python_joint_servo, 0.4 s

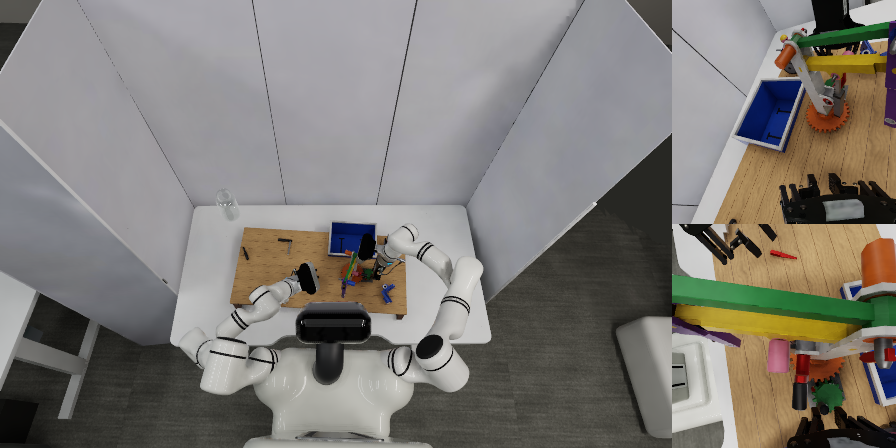R joints 56 84 -135 -66 -99 -69 144, 384 -157 158, 4 17 -98, 97 -25 0, 21. L joints -16 -105 123 112 158 60 207, 364 60 190, 53 -42 -74, -85 -32 -43, 20. Camera -162 13 1510, 48 -2 -87, -1 -100 2
right.servo_j([0.975, 1.463, -2.348, -1.157, -1.724, -1.207, 2.510])
right.gripper.move(0.021)
left.servo_j([-0.282, -1.839, 2.141, 1.949, 2.762, 1.054, 3.612])
left.gripper.move(0.020)

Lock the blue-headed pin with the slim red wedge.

right.servo_j([0.973, 1.463, -2.350, -1.159, -1.726, -1.206, 2.510])
left.servo_j([-0.510, -1.931, 2.028, 1.833, 2.733, 1.391, 3.386])
left.gripper.move(0.019)
